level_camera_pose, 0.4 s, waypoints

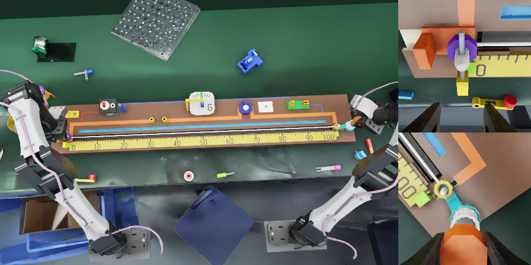R 569 976 317, -22 96 16, 55 -1 83, 32. L -496 982 252, 2 96 -28, 100 -1 3, 33. Camera 1084, 0 96 27, 100 0 0
R642744329478596516555499583032 L376745313502596472600499503033

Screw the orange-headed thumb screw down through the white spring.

R642747330478596515555500584000 L376745313501596472600499503033
